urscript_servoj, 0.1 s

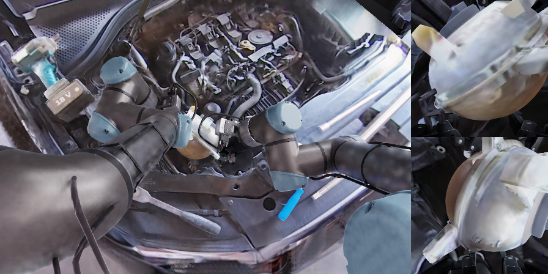R joints 102 -52 112 -163 -66 113, 543 65 -47, 11 43 -90, 99 -15 5, 32. L joints 78 -53 104 -137 -112 -102, 575 209 -45, -15 -34 -93, -99 2 15, 71. Camera 218 113 793, 39 -1 -92, 1 -100 1
servoj([1.7837, -0.9031, 1.9560, -2.8408, -1.1599, 1.9721]) # right
rq_move(162) # right
servoj([1.3541, -0.9253, 1.8235, -2.3934, -1.9473, -1.7764]) # left
rq_move(49) # left

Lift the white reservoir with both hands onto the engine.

servoj([1.7833, -0.9361, 1.9770, -2.8887, -1.1809, 1.9587]) # right
rq_move(163) # right
servoj([1.3440, -0.9597, 1.8461, -2.4507, -1.9588, -1.7852]) # left
